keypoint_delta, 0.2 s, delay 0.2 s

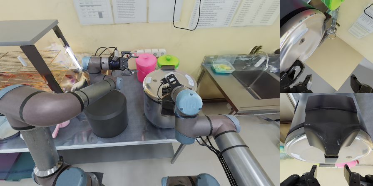R 187 481 502, 10 56 82, -100 5 8, 59. L -12 428 658, 99 9 10, 1 -79 62, 80. Camera 916, 0 72 69, 100 0 0

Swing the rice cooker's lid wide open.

R501527521505499499496500500 L500500500500504497500497503
